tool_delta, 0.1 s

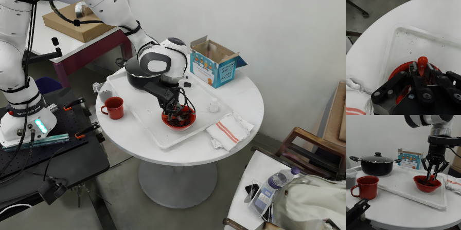R -24 749 786, -12 98 -13, -75 0 67, 17. Camera 855, 0 69 73, 100 0 0

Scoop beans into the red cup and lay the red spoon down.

R501504500499489500483
